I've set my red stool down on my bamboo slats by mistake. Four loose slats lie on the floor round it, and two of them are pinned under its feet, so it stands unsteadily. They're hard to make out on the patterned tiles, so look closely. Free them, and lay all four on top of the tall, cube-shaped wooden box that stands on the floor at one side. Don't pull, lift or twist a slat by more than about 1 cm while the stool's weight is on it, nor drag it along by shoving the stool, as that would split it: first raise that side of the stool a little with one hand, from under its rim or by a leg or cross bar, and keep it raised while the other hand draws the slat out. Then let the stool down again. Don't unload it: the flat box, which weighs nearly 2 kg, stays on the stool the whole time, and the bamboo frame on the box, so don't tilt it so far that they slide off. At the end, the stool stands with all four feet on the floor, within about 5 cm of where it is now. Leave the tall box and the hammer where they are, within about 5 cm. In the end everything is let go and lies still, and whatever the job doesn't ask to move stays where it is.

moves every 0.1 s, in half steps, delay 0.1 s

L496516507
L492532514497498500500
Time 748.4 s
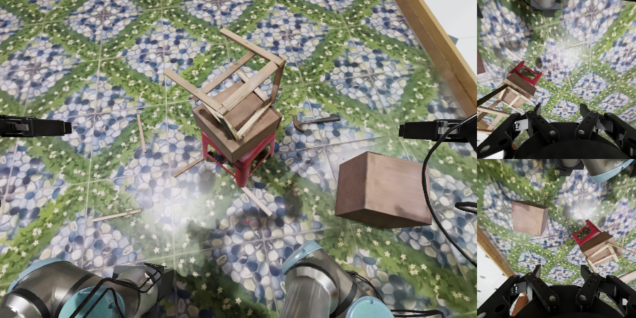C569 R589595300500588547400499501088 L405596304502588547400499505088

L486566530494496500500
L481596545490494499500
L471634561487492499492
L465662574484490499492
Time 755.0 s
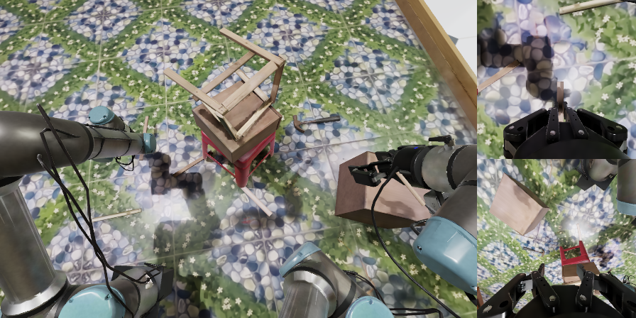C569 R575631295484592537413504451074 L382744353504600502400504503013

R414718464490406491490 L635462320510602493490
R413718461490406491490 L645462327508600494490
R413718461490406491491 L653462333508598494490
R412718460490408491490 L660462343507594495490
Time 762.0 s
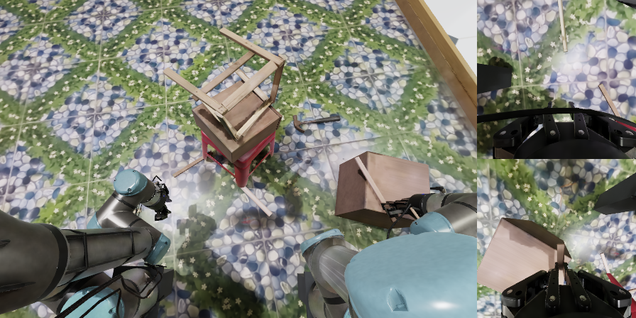C569 R627688278490598520404496474013 L425724282505600493492507599041

R715486493507598493490 L274540480501492501500
R675522495507580493490 L275540479501492501500
R641552497505564494490 L274540480503490503500
R595570497504542496490 L274538480504490504500
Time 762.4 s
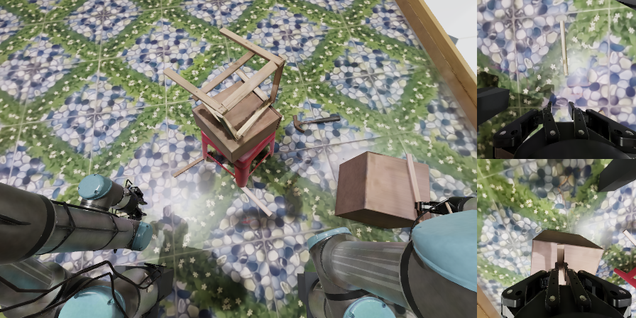C569 R652686278502597524401498514013 L398728280505600494488507599041

R559576497503526497490 L273538479504490504500
R535566497501514499490 L274538477506490505500
R518556498501508499490 L274538477506490505500
R508540497 L288554477506490505500
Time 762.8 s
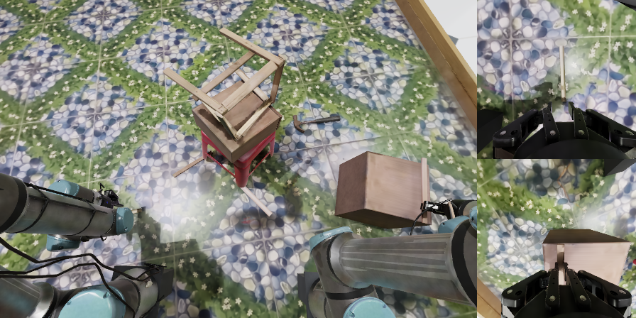C569 R661695278507597525404499527013 L371732278503600496484504599041

R504524498 L301568478506492505500
R501512499500502500528 L341592481505492507500
R501504499500500500528 L378612485503494506500
R501502499500500500528 L420610489
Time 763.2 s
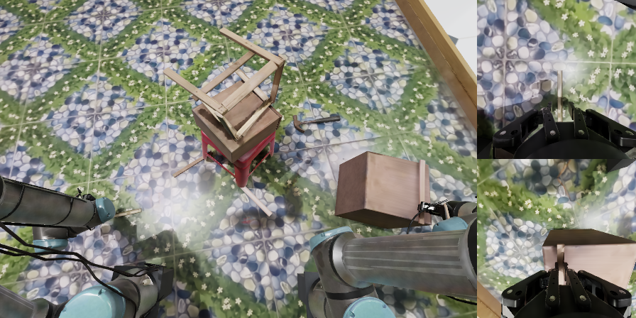C569 R661698278507597525404500528013 L348740276501600499481501598041

R501500499500500500528 L453600492
R501500499500500500518 L474572493
L488548495
L494526495
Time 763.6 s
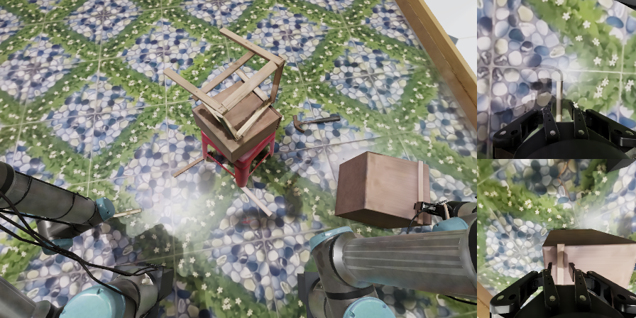C569 R661698277507597525404500528041 L340751276500600499479500598041

L497514497
L500508497
L500504497
L500504497
